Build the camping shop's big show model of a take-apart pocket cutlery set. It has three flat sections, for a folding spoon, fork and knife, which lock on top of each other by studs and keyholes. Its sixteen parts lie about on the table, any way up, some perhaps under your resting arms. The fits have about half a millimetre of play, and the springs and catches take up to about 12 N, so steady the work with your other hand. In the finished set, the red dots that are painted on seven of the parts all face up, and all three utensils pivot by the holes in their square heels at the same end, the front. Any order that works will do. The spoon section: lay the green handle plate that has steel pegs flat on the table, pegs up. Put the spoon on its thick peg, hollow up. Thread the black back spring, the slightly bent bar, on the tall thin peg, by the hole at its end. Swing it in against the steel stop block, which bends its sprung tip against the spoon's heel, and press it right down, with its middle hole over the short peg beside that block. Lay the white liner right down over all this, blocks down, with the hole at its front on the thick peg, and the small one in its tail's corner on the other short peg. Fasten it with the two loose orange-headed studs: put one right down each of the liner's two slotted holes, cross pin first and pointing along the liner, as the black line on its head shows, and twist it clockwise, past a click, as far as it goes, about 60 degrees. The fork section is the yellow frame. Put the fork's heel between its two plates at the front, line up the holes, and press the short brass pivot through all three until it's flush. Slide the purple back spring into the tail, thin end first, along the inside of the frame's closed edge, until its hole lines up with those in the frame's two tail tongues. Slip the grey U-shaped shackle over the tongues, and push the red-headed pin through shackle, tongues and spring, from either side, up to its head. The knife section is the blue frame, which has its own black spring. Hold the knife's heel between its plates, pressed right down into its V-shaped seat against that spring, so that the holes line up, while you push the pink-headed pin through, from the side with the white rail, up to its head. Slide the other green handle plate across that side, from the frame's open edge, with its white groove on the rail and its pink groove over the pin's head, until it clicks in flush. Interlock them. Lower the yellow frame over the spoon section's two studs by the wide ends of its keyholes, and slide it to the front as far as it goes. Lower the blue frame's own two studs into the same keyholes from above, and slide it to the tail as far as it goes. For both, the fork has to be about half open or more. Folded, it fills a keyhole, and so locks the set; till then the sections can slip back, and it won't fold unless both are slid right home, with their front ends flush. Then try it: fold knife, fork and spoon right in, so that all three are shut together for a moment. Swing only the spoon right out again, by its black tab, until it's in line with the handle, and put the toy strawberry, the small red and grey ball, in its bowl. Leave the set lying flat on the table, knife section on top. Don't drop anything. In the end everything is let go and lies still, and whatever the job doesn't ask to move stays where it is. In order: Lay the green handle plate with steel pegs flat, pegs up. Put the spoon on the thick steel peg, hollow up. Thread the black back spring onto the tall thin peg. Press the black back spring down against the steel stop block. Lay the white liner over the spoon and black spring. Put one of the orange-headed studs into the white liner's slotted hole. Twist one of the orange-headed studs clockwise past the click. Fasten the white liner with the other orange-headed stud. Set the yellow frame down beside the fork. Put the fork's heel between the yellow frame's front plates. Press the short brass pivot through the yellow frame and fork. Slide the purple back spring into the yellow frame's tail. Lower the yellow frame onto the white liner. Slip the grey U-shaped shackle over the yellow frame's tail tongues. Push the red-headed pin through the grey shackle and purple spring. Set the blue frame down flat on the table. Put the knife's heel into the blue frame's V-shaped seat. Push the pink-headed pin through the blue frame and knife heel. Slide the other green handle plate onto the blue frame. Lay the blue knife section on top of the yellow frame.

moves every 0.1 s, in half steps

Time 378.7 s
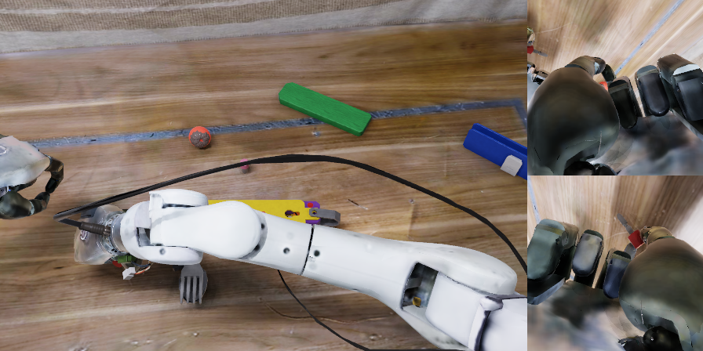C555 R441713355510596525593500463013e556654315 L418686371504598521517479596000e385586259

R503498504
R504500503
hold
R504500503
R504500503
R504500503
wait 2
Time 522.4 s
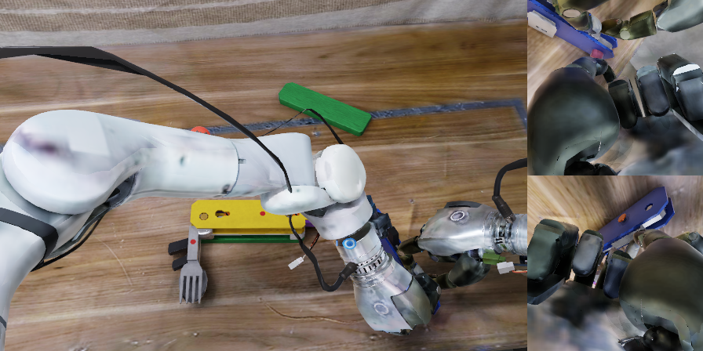C555 R559705345480597485561500421000e631642255 L554707336561569538538517409000e455601317

R500514498
R501512496
R501512494
R501510494
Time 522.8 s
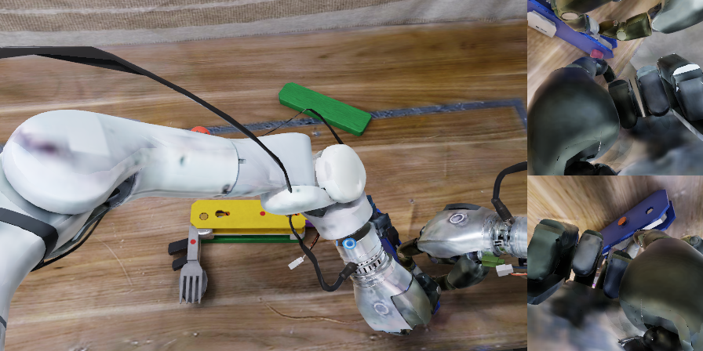C555 R559706345479597485561501421000e631643254 L554707336561569538538517409000e455601317

R501508494
R501508494
R501508494
R501508494
R501508494
R501508494
R501508494
R501508494
R501508494
R501508494
R501508494
R501508494
R501508494 L500518500
R501508494 L498534498
R501508494 L499540494
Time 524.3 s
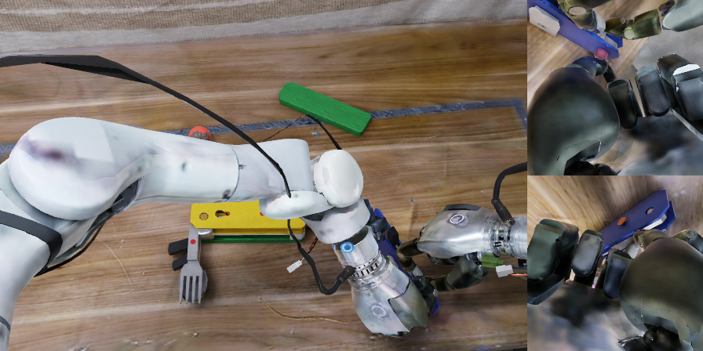C555 R559706345479597485561501421000e631643254 L553711336561569538538517409000e456604316

R501508494 L501532494
R501508494 L502522498
R501508494 L502512500
R501508494 L502504500
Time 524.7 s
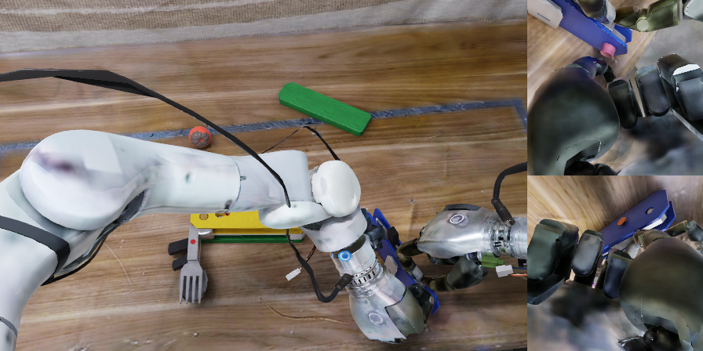C555 R559706345479597485561501421000e631643254 L553715336561569538538517409000e457607316

R501508494 L508500501
R501508494 L512500504
R501508494 L514498504
R501508494 L515498506e518492500
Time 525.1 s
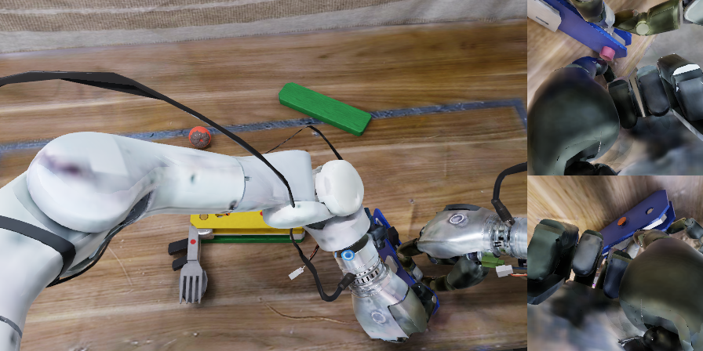C555 R559706345479597485561501421000e631643254 L555715336561569538538516409000e458607316

R501508494 L515494506e518490500
R501508494 L509494505
R501508494 L509492507
R501508494 L511490508
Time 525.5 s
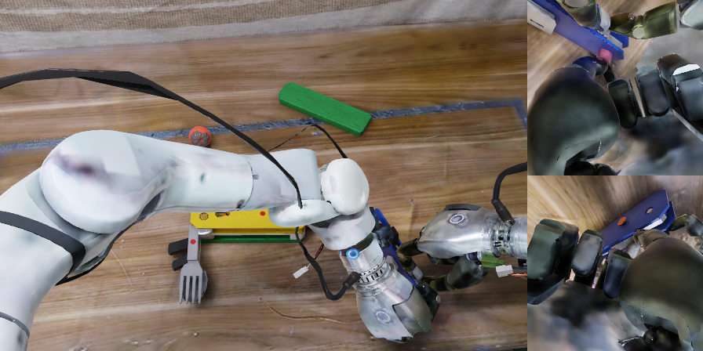C555 R559706345479597485561501421000e631643254 L555715336561570537537517409000e460606316

R501508494 L509490507
R501508494 L509490507
R501508494 L509490507
R501508494 L509490507
R501508494 L509490507
R501508494 L509490507
R501508494 L509492507
R501508494 L507492505
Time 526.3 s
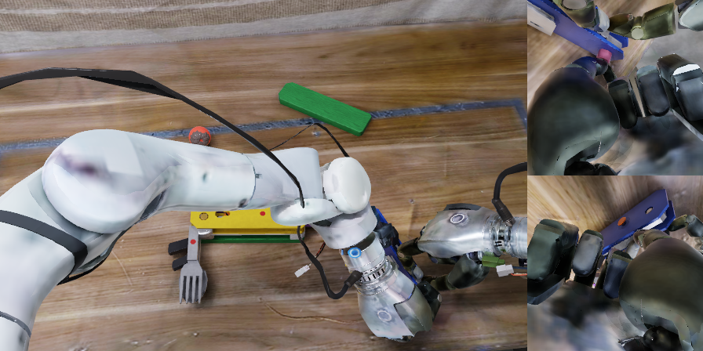C555 R559706345479597485561501421000e631643254 L556715337561570538537517409000e461606316

R499508492 L505494505
R499508492 L505494505
R499508492 L505494505
R499508492 L505494505
R499508492 L505494505
R499508492 L506494503
R499508492 L504496503
R499508492
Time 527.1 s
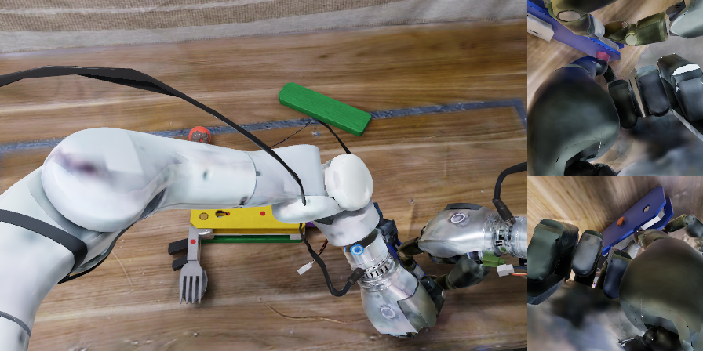C555 R559706345479597485561501421000e631643254 L557713337562569538538517409000e461606316

R497508492 L496504497
R497508492 L496506497
R499506492 L496506497
R499506492 L496504497
R499508492 L496504497
R499508492 L496506497
R499506492 L496506497
R499506492 L491496495
R499506492 L485488492
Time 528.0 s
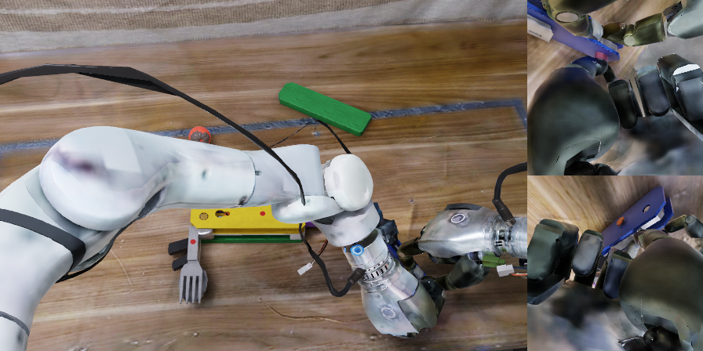C555 R559706345479597485561501421000e631643254 L557712337562568539538517409000e460605316

R499504496 L485470494
R500500502500500500500 L485466494
R502500502 L491470495
R502488502 L491488495
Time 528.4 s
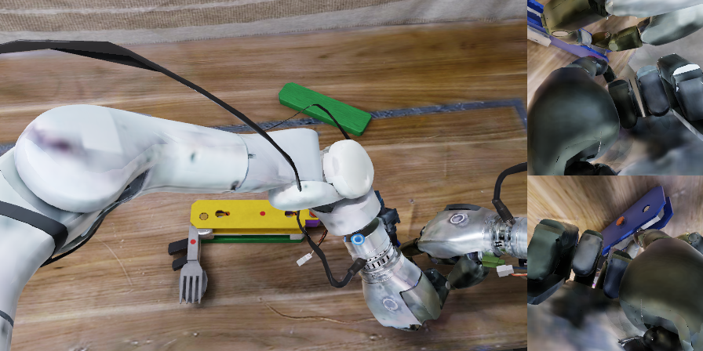C555 R559706344479596485561501421000e631643254 L557705337562568539538517409000e458599317

R502480502 L489504492
R501474504 L489510492
R501472510 L489510492
R501476510 L489510492
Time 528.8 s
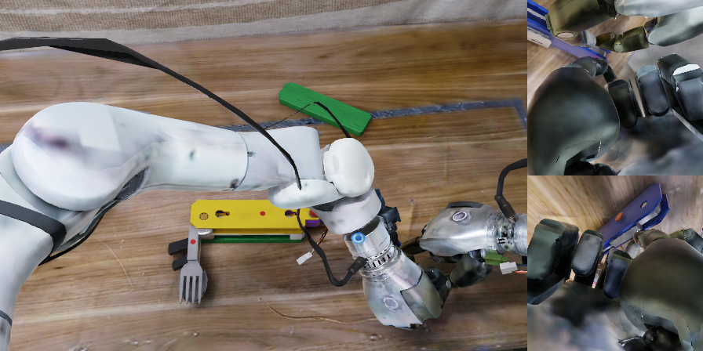C555 R559703344479596484561500421000e631642254 L557705337562568539538517409000e458599317

R501476508 L489510492e504490501
R503476508 L489510492e504490501
R501478508 L491510495
R501484508 L492510497
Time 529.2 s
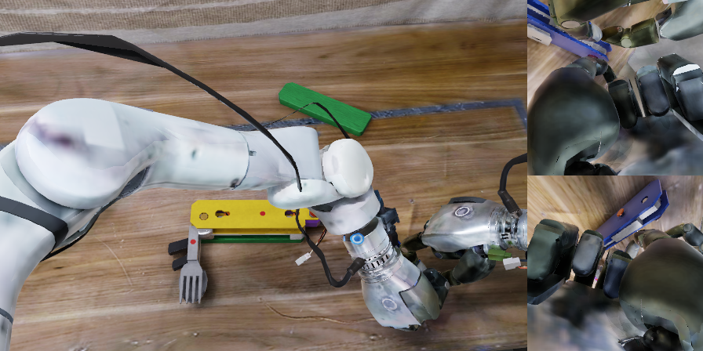C555 R559700344479596484561500421000e632641254 L556705337562568539538517409000e459598317

R501488508 L493508495
R501492508 L493508495
R501492508 L493508495
R501492508 L493508495
R501492508 L493508495
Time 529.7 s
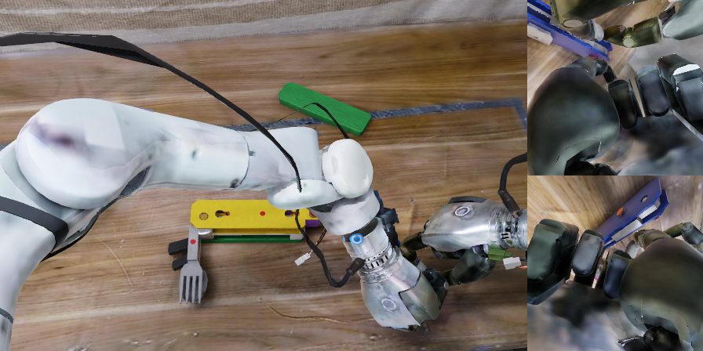C555 R559700344479596484561500421000e632641254 L556705337562569539538517409000e459598317

R501492508 L495506495
R501492506 L497504496
R499494504 L498502498
hold
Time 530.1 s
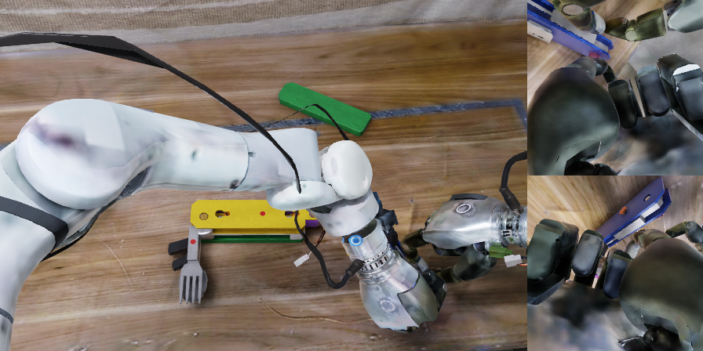C555 R559699345479597485561501421000e632641254 L556706337562569538538517409000e457597317

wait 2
R496494530502512502514 L478492495496488497500
R492490559501522506512 L459484493493478495500
R488490563499524506508 L452480494491478493500
R488494563497524508512 L450478495491478493500
